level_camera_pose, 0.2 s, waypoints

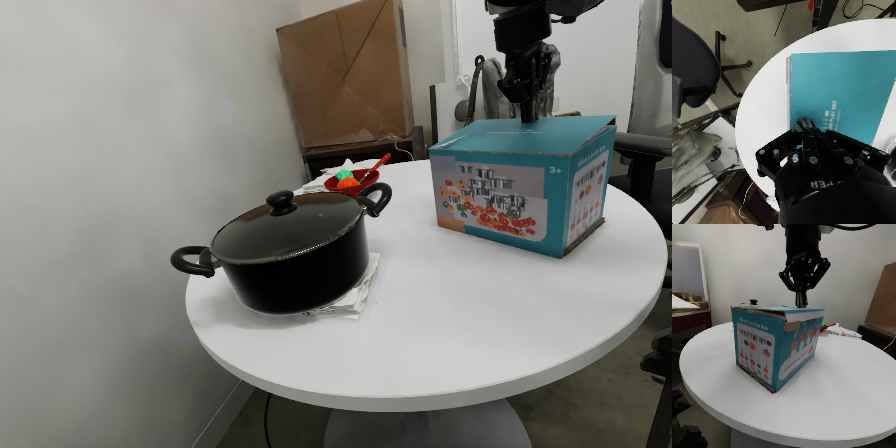R 313 123 581, 16 98 9, -80 18 -57, 1. Camera 313, -9 40 91, 98 21 0
R578531395516598509420518443001

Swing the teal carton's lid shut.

R577535397512599509420515442000
